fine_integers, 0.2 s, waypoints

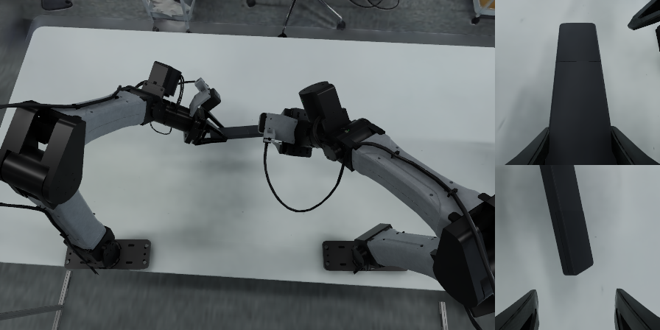R 278 -102 118, 39 50 -77, 91 -11 39, 53. L 291 41 83, -12 -86 -50, -83 -18 52, 38. Camera -50 -30 817, 33 0 -94, 1 -100 0
27843,-10195,11776,-20368,-20388,-10283,5310,29135,4066,8259,18344,-10855,4692,3793

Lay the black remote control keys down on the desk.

27423,-10384,11439,-18682,-19353,-9752,5888,28458,5195,5707,17747,-12944,6371,0
